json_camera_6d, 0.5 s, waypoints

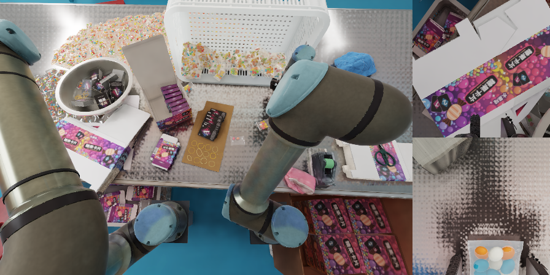R 384 -225 984, 9 24 97, -88 -43 19, 57. L -526 -54 583, 2 37 93, -57 -76 31, 20. Camera 852, -2 -37 -93
{"right": {"position": [0.384, -0.225, 0.984], "rotation": [-0.459, 0.870, -0.179, -0.884, -0.428, 0.187], "gripper": 0.057}, "left": {"position": [-0.526, -0.054, 0.583], "rotation": [-0.818, 0.539, -0.201, -0.575, -0.757, 0.311], "gripper": 0.020}}

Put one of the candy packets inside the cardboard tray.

{"right": {"position": [0.382, -0.231, 0.959], "rotation": [-0.458, 0.870, -0.179, -0.885, -0.427, 0.187], "gripper": 0.032}, "left": {"position": [-0.525, -0.054, 0.582], "rotation": [-0.817, 0.541, -0.201, -0.577, -0.755, 0.311], "gripper": 0.019}}
